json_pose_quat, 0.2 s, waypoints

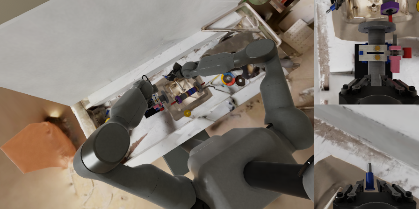R 585 -110 14, 37 23 -90, 52 -85 0, 30. L 445 131 180, 0 -9 -100, -100 5 0, 20. Camera 264 182 1069, 16 -9 -98, -52 -85 0
{"right": {"position": [0.585, -0.110, 0.014], "rotation": [0.062, -0.938, -0.265, -0.215], "gripper": 0.030}, "left": {"position": [0.445, 0.131, 0.180], "rotation": [0.032, 0.689, -0.723, 0.031], "gripper": 0.020}}

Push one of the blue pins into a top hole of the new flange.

{"right": {"position": [0.585, -0.110, 0.012], "rotation": [0.061, -0.938, -0.266, -0.214], "gripper": 0.000}}
